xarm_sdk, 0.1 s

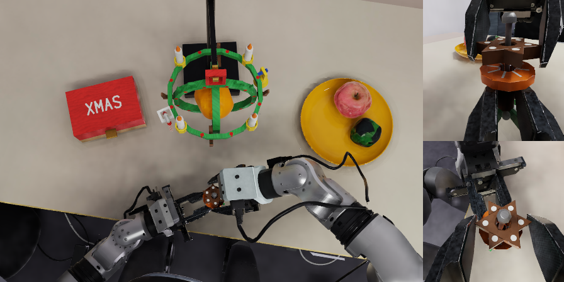R 211 -8 103, -27 76 -59, 94 33 -1, 45. L 208 -4 69, 54 -84 8, -84 -54 1, 14. Camera 136 -17 828, 23 5 -97, 19 -98 0
right.set_servo_cartesian([211.2, -8.5, 102.7, -179.0, -54.0, 108.4])
right.set_gripper_position(466)
left.set_servo_cartesian([208.3, -4.4, 69.1, 8.9, -85.3, 114.1])
left.set_gripper_position(143)

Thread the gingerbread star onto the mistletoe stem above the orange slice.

right.set_servo_cartesian([211.2, -8.6, 102.2, -179.1, -53.9, 108.5])
right.set_gripper_position(37)
left.set_servo_cartesian([208.2, -4.5, 69.0, 8.7, -85.3, 114.4])
left.set_gripper_position(0)
